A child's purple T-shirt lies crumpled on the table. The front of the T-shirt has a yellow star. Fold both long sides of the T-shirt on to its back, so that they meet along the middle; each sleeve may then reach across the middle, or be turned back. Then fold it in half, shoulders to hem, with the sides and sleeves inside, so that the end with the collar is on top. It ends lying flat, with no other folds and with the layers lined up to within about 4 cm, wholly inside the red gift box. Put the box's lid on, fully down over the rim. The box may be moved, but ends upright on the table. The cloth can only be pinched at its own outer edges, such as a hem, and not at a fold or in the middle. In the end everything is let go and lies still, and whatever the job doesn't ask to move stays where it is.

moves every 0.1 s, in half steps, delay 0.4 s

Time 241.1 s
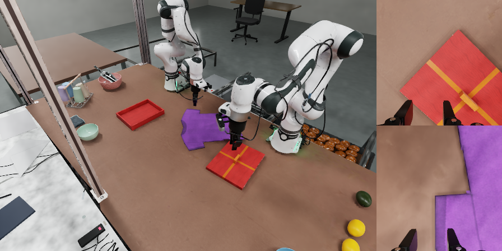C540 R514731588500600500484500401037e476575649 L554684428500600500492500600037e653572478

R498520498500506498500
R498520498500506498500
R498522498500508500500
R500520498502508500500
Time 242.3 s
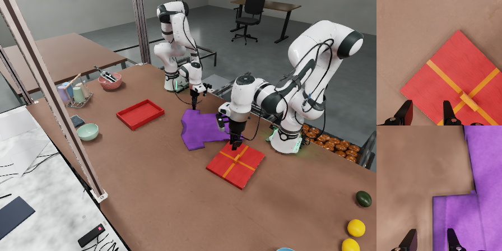C540 R512739587500600500484500401037e476578639 L554684428500600500492500600037e653572478

hold
hold
hold
hold
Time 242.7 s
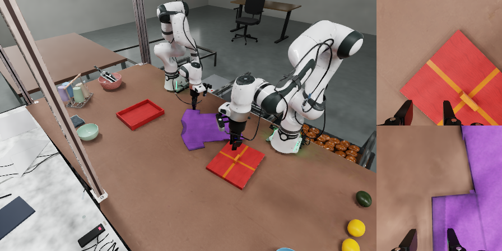C540 R513739587500600500482500402037e476578638 L554684428500600500492500600037e653572478

hold
R500500500500500500464
R500500500500500500464
R500500500500500500466
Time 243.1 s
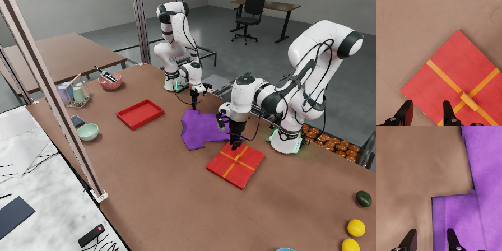C540 R513739587500600500481500402037e475578638 L554684428500600500492500600037e653572478

R500500500500500500483
R500500500500500500490
R500500500500500500490
R500500500500500500490
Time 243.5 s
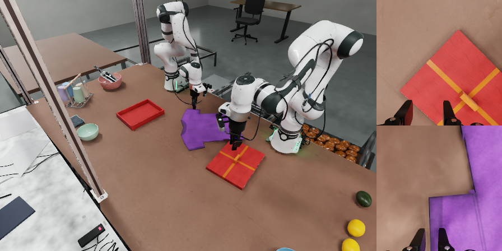C540 R513739587500600500481500402014e475578638 L554684428500600500492500600037e653572478

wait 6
R500498500
hold
R501482494501498506490
R503464490501496512490
R502432478504490521490
R504400468503486528490
R501372454501482530490
R500356446499478528490
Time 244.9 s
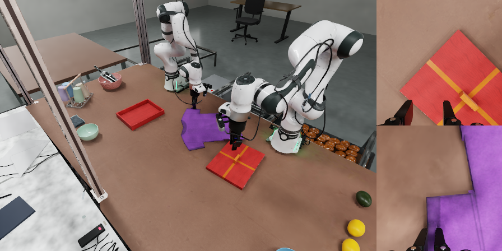C540 R513739587500600501481501402011e475578639 L554684428500600500492500600037e653572478

R499356437500474522490
R498360433502472518490
R498370427507476513490
R499378421511480509490
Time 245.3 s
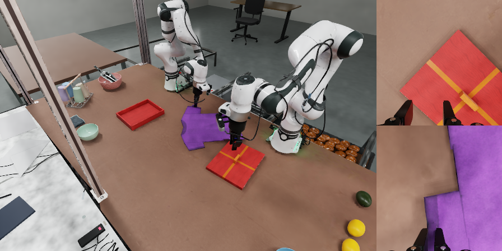C540 R514729582489599503486502401011e476576644 L554684428500600500492500600037e653572478

R498394409518484504490
R499408399522488502490
R504442396526492499490
R510474396530494497490
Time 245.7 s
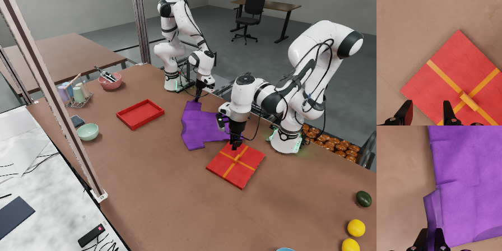C540 R515708569479598502498501400011e476575650 L554684428500600500492500600037e653572478

R513498407530496497490
R512520409530496497490
R512532409528496499490
R509532417524494501490
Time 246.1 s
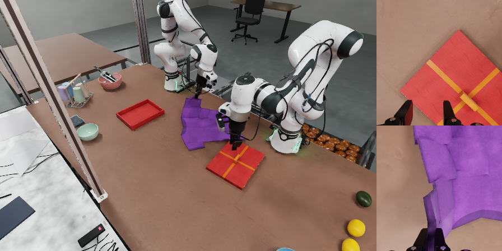C540 R513695556477597507501507400011e475576645 L554684428500600500492500600037e653572478

R509544421520494500490
R510550429518494500490
R509548441514492502490
R509546453512492501490
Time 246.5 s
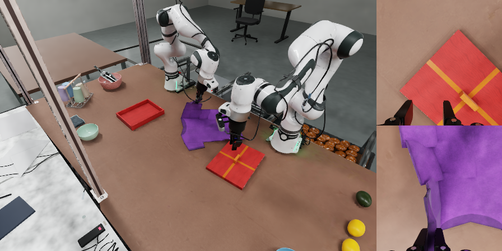C540 R514698542479596520500521402011e476585625 L554684428500600500492500600037e653572478

R510540465510492503490
R511532475508492503490
R510524481506492503490
R508516485506492503490
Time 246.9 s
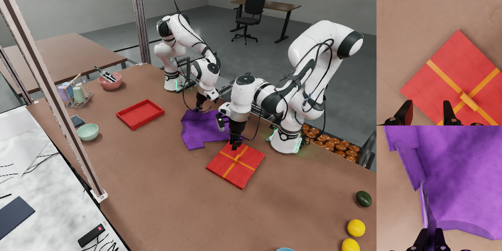C540 R514706533480595526500526403011e477594613 L554684428500600500492500600037e653572478

R505510491504492502490
R505508493504490504490
R505506494504490504490
R505508494504490502490
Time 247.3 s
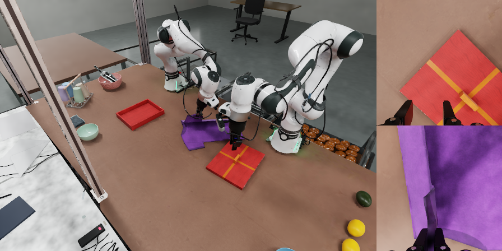C540 R515713529480594528499528404011e478601607 L554684428500600500492500600037e653572478

R505510494504492502490
R504506496502492502490
R504502496502492502490
R506496497502490502490
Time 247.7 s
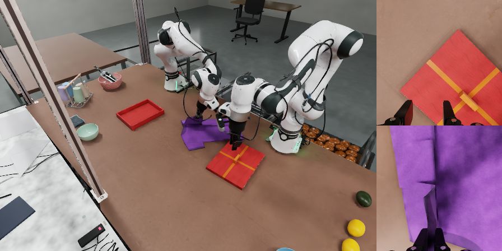C540 R515716528480594528499529404011e478603605 L554684428500600500492500600037e653572478

R506494497502490502490
R506494497502490502490
R506494499502492502490
R504494500502494502490
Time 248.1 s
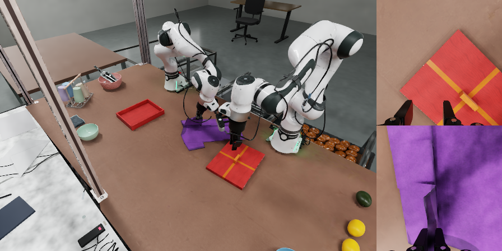C540 R515717527480594529499529404011e478604604 L554684428500600500492500600037e653572478

R502496502
hold
hold
hold
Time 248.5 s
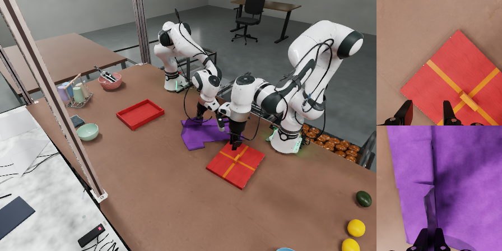C540 R515717527479594528501529404011e479605604 L554684428500600500492500600037e653572478

hold
hold
hold
hold
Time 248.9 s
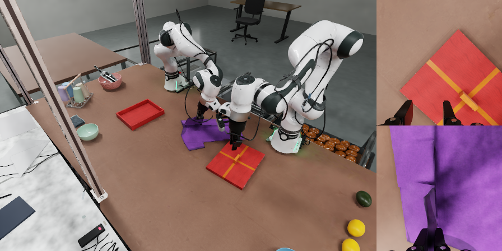C540 R516717527478593529503530405011e480605604 L554684428500600500492500600037e653572478

R502498500500500500530 L486512521500498500500
R502498500500500500530 L473524541500496500500
R502492500498500498530 L459536562502492500500
R502486500496500498517 L449550573502490500500
R502482502494500495500 L443556576500490502500
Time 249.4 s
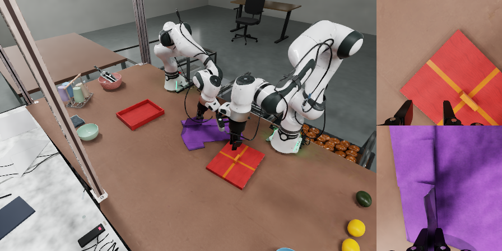C540 R515717527478593529503530405011e480605604 L554684428500600500493500600037e653572478

R502482502494500495500 L457548556500492502500
R497466506491502493500 L457546556500492502500
R493454509487504490500 L457546558502490502500
R488442515483506486500 L450548567502488504500
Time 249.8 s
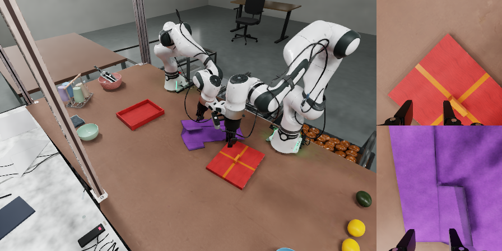C540 R515716526478593528503530405041e480605604 L549687436501600500491500600037e650571478

R487450523487506488500 L458540554500490502500
R476458537489514489500 L453542557500490502500
R471470547491520489500 L451544559500490502500
R464476552491528489500 L444546566502490504500
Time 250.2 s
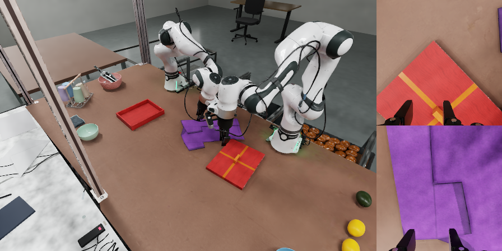C540 R515713524479595525503526403041e479603606 L543694445501600500488500599037e644572478

R470482549493526491500 L452540553502490502500
R464486552493530493500 L451542557502490502500
R460490554493534495500 L449544559500490502500
R453494557492540497500 L442548568500490504500
